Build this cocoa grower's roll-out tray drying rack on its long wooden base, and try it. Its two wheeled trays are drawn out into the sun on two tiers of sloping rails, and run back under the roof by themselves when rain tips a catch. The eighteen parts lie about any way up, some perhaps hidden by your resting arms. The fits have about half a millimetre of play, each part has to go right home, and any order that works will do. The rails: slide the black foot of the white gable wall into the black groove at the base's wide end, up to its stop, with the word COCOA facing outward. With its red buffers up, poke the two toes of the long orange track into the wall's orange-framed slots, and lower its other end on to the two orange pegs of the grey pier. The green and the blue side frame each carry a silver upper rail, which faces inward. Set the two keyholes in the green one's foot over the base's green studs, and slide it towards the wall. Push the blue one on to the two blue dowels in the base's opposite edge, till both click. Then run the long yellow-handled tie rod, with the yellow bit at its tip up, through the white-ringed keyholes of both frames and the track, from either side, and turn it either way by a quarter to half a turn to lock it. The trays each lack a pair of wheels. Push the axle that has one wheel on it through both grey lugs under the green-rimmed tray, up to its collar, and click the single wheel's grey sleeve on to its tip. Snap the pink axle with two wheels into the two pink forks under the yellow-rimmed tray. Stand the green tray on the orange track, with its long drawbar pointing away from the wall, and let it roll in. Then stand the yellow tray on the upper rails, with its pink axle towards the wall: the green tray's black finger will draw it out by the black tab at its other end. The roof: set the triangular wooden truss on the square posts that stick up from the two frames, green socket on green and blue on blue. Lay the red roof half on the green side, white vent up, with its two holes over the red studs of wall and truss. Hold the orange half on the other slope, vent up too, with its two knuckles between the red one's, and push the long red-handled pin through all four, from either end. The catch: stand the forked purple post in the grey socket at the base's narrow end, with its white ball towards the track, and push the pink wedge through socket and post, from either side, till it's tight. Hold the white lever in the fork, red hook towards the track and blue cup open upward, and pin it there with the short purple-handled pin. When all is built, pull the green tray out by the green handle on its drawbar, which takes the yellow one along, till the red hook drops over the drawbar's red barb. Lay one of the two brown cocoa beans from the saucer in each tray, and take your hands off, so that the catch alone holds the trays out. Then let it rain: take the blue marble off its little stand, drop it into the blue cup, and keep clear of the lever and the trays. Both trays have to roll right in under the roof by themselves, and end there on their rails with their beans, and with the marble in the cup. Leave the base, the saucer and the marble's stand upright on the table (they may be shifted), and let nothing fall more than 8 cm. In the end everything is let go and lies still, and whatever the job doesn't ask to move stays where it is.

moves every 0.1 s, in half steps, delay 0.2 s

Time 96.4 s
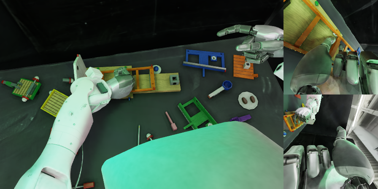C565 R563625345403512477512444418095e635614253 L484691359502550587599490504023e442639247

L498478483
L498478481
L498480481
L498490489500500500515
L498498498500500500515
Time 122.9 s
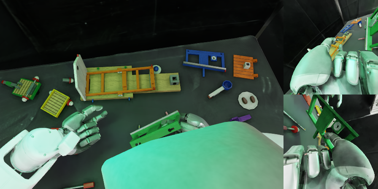C565 R519673307403513519479415452004e629620260 L471659310578492561523596484023e401608209

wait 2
R492496500517494498498
R484490500532488495498
R479488501534486495498
R479488501534486495498
R479488501536488496498
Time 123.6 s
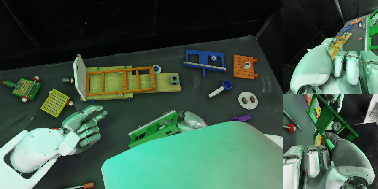C565 R517672307402512515481424438004e628621261 L471659310578492561523596484023e401608209

R481488502536488496498
R482488500536488496498
R481488502536488496498
R481490502534488495498
R481488502536488496498
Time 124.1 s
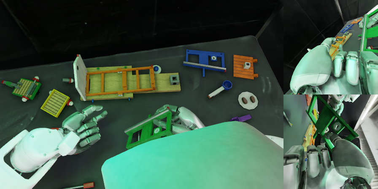C565 R512668307401513508487449415004e624622264 L471659310578492561523596484023e401608209

R481488502536488496498e487514503
R481490502536488496498e487516501
R482492500534490495498
R482488500534490495498
R482488500536488496498
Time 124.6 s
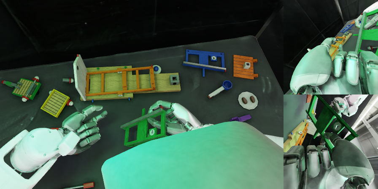C565 R507665308401516501496484401004e620624267 L471659310578492561523596484023e401608209

R481490502536488494498
R481490502536490494498
R481488502536490496498e490516498
R484488500536488496498e491518494
R484494500534490494498
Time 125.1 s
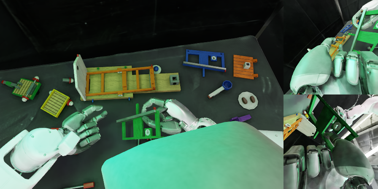C565 R502662308402521498505515401004e617625270 L471659310578492561523596484023e401608209

R482490500534490494498
R484490500534490494498
R483490502537488492498e490510500
R483490502537488492498e491514496
R485494501532490493498
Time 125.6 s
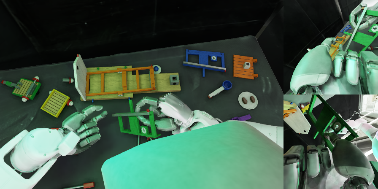C565 R498660308404528496517545412004e613626272 L471659310578492561523596484023e401608209

R484490500534490494498
R483488502534490494498
R483490502535488492498e489508502
R485490503535488492498e490510500
R485492501532490493498
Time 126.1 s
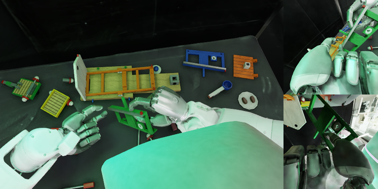C565 R493657308407536497529569434004e610627274 L471659310578492561523596484023e401608209

R484490500535488492498
R483490502537488492498
R485490503535488492498e488502506
R485490501535490492498e489504504
R485492501533490491498
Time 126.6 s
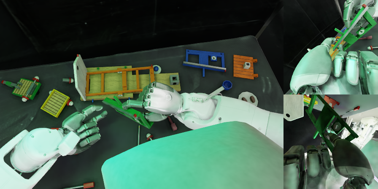C565 R489654309410544500541584463004e607626277 L471659310578492561523596484023e401608209

R483488502532488493498
R489494502519494496498
R496498501
hold
hold
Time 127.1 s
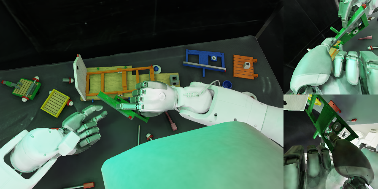C565 R486653309413548504548587487004e605625279 L471659310578492561523596484023e401608209

hold
L505504503506500493500
L510506509510502490500
L510508509510502490500
L510504509505502495500
L510502509
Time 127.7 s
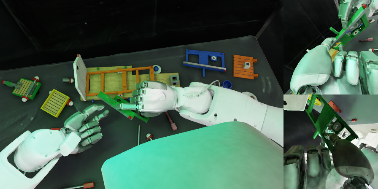C565 R486653309413548504548587487004e605625279 L472660311578485560527595488023e402610210

L510498509
L509498506
L507500506
L507500506e499494512
L507500504e497492512
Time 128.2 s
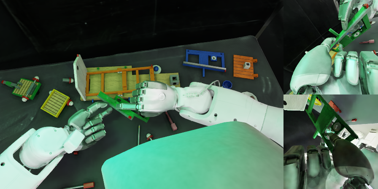C565 R486653309413548504548587487004e605625279 L475660313579483560529595489023e403613212

L505496505
L505500505
L505500505
L505500505
L505500505
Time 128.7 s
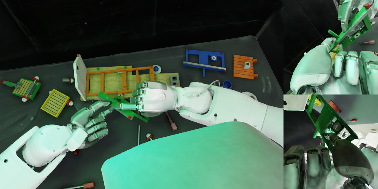C565 R486653309413548504548587487004e605625279 L477660314579483559529595489023e403613214

L503500503
L501500504500498500487
L501502506500498500487
L501502506500500500495e499492512
L501502506e497490512
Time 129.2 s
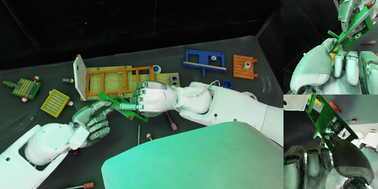C565 R486653309413548504548587487004e605625279 L477660315578483560529595489013e404614215

L499498506502500500492
L500500502500500500492
hold
hold
hold
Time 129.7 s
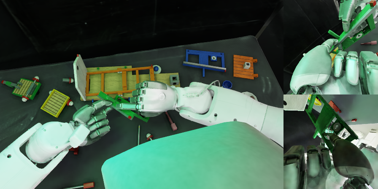C565 R486653309413548504548587487004e605625279 L478660316578483560529595489006e404613217

hold
hold
hold
hold
R500500500500500500514
R500500500500500500507
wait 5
R504500501500500500509
R505500503500500500509
R503500503
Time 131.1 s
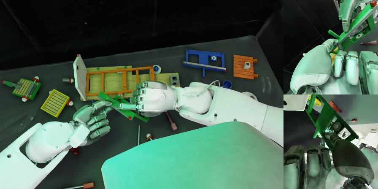C565 R486653309413548504548587487009e605625279 L478660316578483560529595489006e404613217

hold
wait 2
R505498505
R510496509
R513494507
R511494507
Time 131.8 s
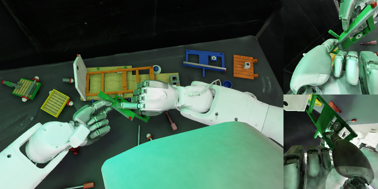C565 R487652310413548504548587487014e605625279 L478660316578483560528595489006e404613217

R509494506
R509496504
R509496504
R507496504
R505496503
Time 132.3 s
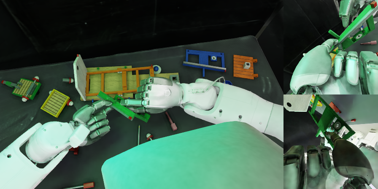C565 R490651311413549504548587487014e607624278 L478660316578483560528595489006e404613217

R505498503
R505496503
R505496503
R505498503
R505498503
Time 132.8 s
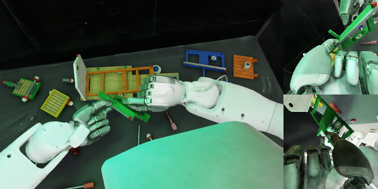C565 R491650312413548504548587487014e608623278 L477660316578483560528595489006e404613217

R505496503
R505496503
R505498503
R505498503
R505498503
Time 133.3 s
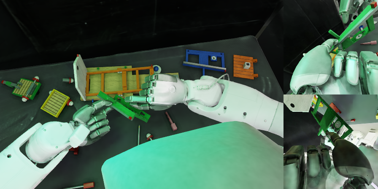C565 R493650313413548504548587487014e609622278 L477660316578483560528595489006e404613217

R502498502500500500524
R500500500500500500524
R500500500500500500513
hold
hold
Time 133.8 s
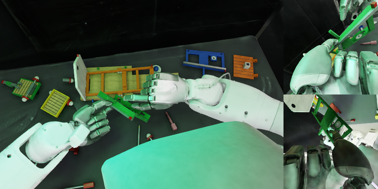C565 R494649314413548504548587487036e609622278 L477660316578483560528595489006e404613217

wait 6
R501498504498502500500e500500500
R506492520489508502500e503502497
R513486542479518503500e508504494
R521482562470528503500e511506488
R531480579462534506500e516508485
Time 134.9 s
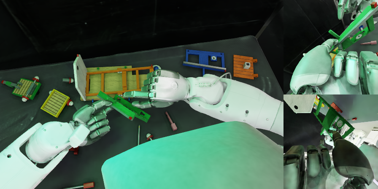C565 R494648317412548506546587480037e610622277 L477660316578483560528595489006e404613217

R543480590455538506500e519508482
R558484595447540506500e521508480
R573490595440540509500e524506477
R586498592436540512500e524506475
R594504583433538513500e527506471
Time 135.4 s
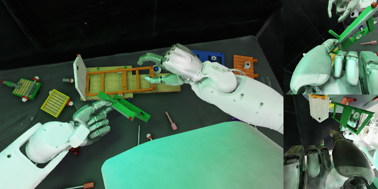C565 R506643339413547515527570434037e614624273 L477660316578483560528595489006e404613217

R599508570431534513500e527504471
R601508552431530515500e530502470
R599506533432524517500e530500468
R593502515436516518500e528498467
R586494499440508519500e528496469
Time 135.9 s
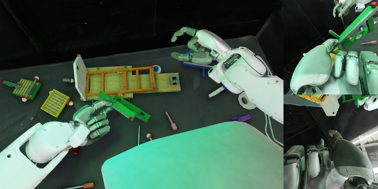C565 R531643358411545513494516402037e621625266 L477660316578483560528595489006e404613217

R577484487446502520500e527494471
R569474477452498520500e525492471
R561468467459494517500e525490473
R552462463467490517500e522490474
R546458461474488517500e519490478
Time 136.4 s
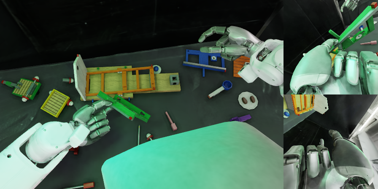C565 R552639356405530497492465407037e628624258 L477660316578483560528595489006e404613217

R540458462480486514500e517490481
R533462464485488511500e514490485
R525468471490490508500e511492488
R518476477493492505500e506494493
R511486488495494503500e503496497
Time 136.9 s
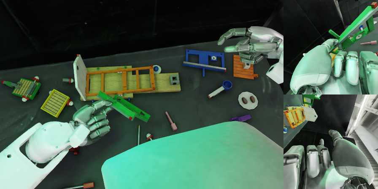C565 R562628346403515481508447416037e632621253 L477660316578483560528595489006e404613217

R503496495e500498500
hold
hold
hold
hold
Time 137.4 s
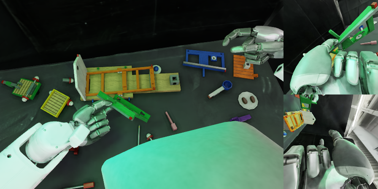C565 R564625344403512477512445418037e633621252 L477660316578483560528595489006e404612217

L498490508500496500496e500498502
L493464531500488500496e498492510
L488432553498480498496e498484518
L486410560495474497496e497476524
L487400555492474500496e496470526
L491402541491478502496e497468524
L496412526491484502496e497470522
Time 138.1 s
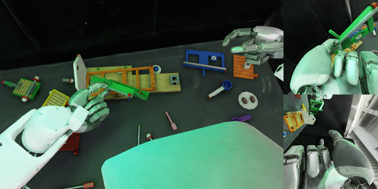C565 R564625344403512477512444418037e633621252 L475645327567485573531595491006e403609220

L501432513491490502496e498476516
L501460504495494503496e498484510
L500484500e499494504
hold
hold
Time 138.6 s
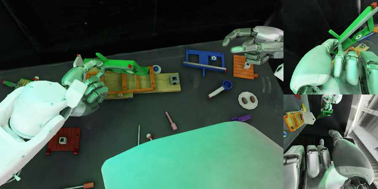C565 R564625344403512477512444418037e633621252 L474628332559491580531594488006e402603225

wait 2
L501508506498498500496e503502507
L502530525492494498496e509508525
L504558546488490497496e520514548
L509582560485486501496e530514566
L513602569482482508496e540510583
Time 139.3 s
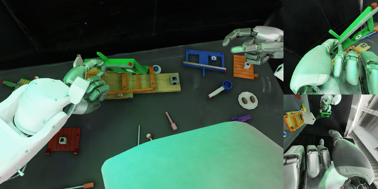C565 R564625344403512477512444418037e633621252 L474633336556494583532594485006e404604229

L512610573482480516496e552504594
L506608571484482525496e562496596
L496594569488482534496e569486592
L484570568493482539496e573478584
L475540564499486541496e570472571
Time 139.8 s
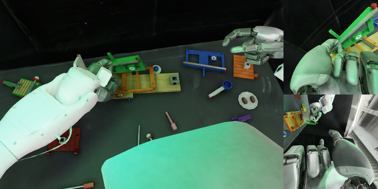C565 R564625344403512477512444418037e633621252 L474661353539515591521595475006e416605250

L470514559506488538496e561470557
L475496548507490530496e548476540
L485490529504494517496e530486523
L495494511503498507496e512494509
hold
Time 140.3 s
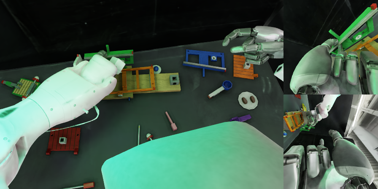C565 R564625344403512477512444418037e633621252 L467669368521524595493597477006e431599266

hold
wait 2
L499500512
L499502524
L500502529500502500496
L502500529
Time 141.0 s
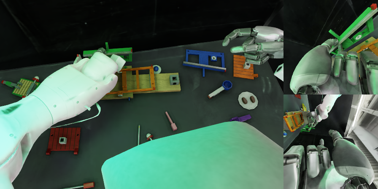C565 R564625344403512477512444418037e633621252 L466668370520523595492597478006e434598267

L501510521499502496496e525494514
L503522515499502494496e522498511
L501524513499502494496
L502520509499502494496
L501512494
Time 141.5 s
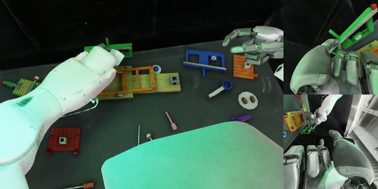C565 R564625344403512477512444418037e633621252 L466671376522523595495597477006e439598270

L502508484
L498506481
L498506483502498500497
L499504485
L499504485
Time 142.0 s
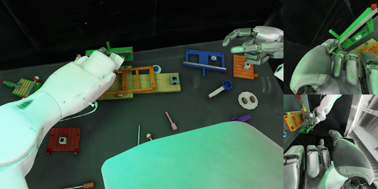C565 R564625344403512477512444418037e633621252 L466674373522522595496597478006e438600269

L499504487
L498504489
L500504492
L499502494
L499504494
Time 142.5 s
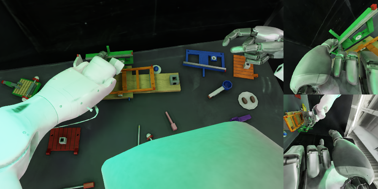C565 R564625344403512477512444418037e633621252 L466675370522522595496598478006e436600268

L499506496
L499508496
L499506496
L499506496e503494503
L499506496e503494503
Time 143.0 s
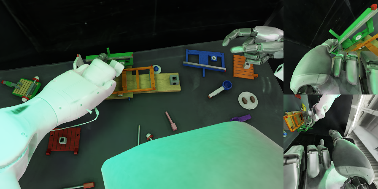C565 R564625344403512477512444418037e633621252 L466676369522522595496598478006e435600268

L501504496
L501506496
L499508496
L499508496
L499508496
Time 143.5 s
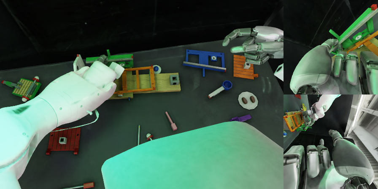C565 R564625344403512477512444418037e633621252 L466678368522522595496598478006e435600268

L498504498
hold
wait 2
L499502496502498500497
L500502492504498499497
L500504490503498497497
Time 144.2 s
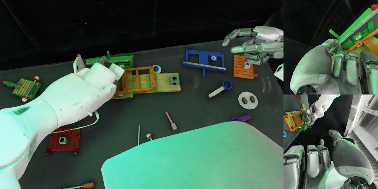C565 R564625344403512477512444418037e633621252 L466679368522522595496598478006e435600268

L499506496
L500508498
L502506500
L500506500
L500508500
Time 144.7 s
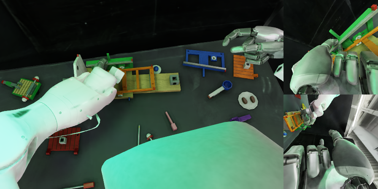C565 R564625344403512477512444418037e633621252 L466680366521520596498598480006e434602267

L502508500
L502506500
L500508498
L500508498
L500508500
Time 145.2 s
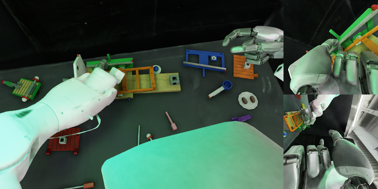C565 R564625344403512477512444418037e633621252 L466681366521520596498598480006e435602267

L500508500
L500508500
L500504498
L500502498
hold
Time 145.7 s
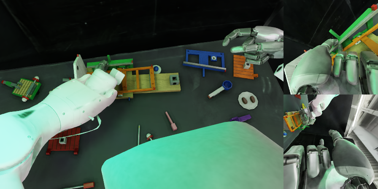C565 R564625344403512477512444418037e633621252 L466683366521520596498598480006e436603267

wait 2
L496502499
L494502499
L492500498
L490500498
L490502500
L494502501
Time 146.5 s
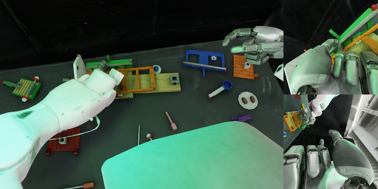C565 R564625344403512477512444418037e633621252 L465683366521520596498598480006e435603267

L494500499
L490500498
L490500498
L492500500
L492500500
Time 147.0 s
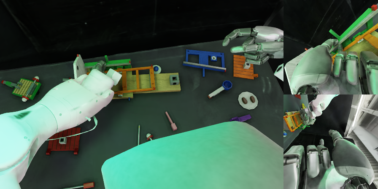C565 R564625344403512477512444418037e633621252 L464683366521520596498598480006e434603267

L492500500
L492500498
L492500498
L494500501
L494500501
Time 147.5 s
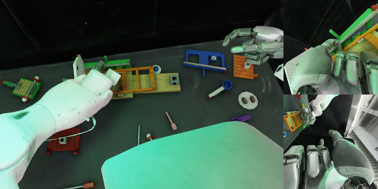C565 R564625344403512477512444418037e633621252 L464683366522520596499598480006e434603266

L494500501
L494500501
L494500501
L494500501
L494500501
L494500501
L494500499
L494500499
L494500501
L494500501502498502514
L494500501502498502507
L494500501
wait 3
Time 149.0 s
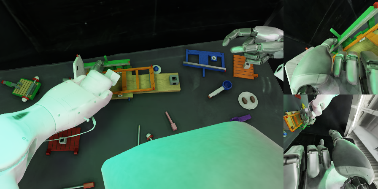C565 R564625344403512477512444418038e633621252 L462683366521519596498598481011e434603266

L502500498500500500508
L505498497500500500508
L507498495
L507498497500502498500
L504498499
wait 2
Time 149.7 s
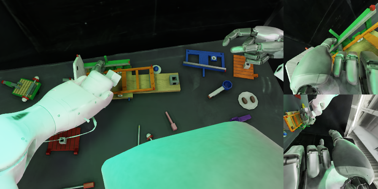C565 R564625344403512477512444418038e633621252 L464683365521519596498598480016e433603266

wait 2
L497498493
L497496487
L495496487
L497498487
L496498489
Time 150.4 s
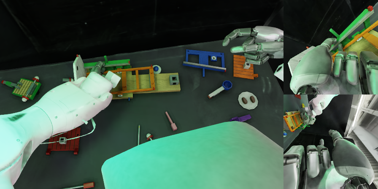C565 R564625344403512477512444418038e633621252 L463682363522519596498598481016e432602265

L496498489
L496498491
L496498491
L497498493
L497498493
